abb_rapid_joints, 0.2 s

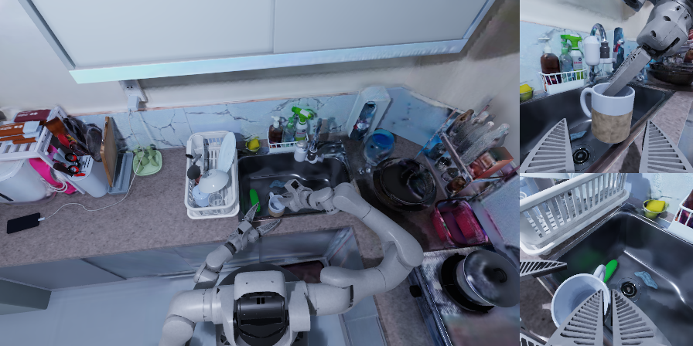R joints -11 -74 -26 -135 109 -70 -23, 473 -118 309, 44 42 -79, 71 -71 1, 11. L joints 85 22 14 -146 -5 28 -19, 413 -52 280, 70 -68 -22, -70 -72 -1, 117. Camera -91 -2 1462, 52 -2 -85, -4 -100 -1
T_ROB_R: MoveAbsJ [-11.2,-73.9,-26.2,-134.6,109.4,-69.6,-23.5], vmax, fine, tool0;
T_ROB_R: g_MoveTo 11.2;
T_ROB_L: MoveAbsJ [84.8,21.8,14.1,-146.3,-4.6,28.2,-19.3], vmax, fine, tool0;
T_ROB_L: g_MoveTo 116.5;

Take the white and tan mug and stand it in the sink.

T_ROB_R: MoveAbsJ [-9.8,-75.3,-27.6,-132.4,103.5,-69.3,-15.5], vmax, fine, tool0;
T_ROB_R: g_MoveTo 0.0;
T_ROB_L: MoveAbsJ [93.6,23.3,9.1,-149.8,-5.6,24.3,-19.8], vmax, fine, tool0;
T_ROB_L: g_MoveTo 119.2;
